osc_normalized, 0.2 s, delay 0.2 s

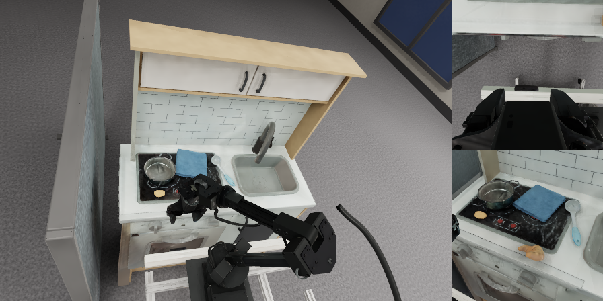R 124 98 110, 3 3 -100, 5 -100 -2, 49. Camera -207 242 763, 61 -33 -72, -20 -94 27

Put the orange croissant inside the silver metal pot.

[0.004, -0.035, 0.016, -0.001, 0.001, -0.053, -1.00]
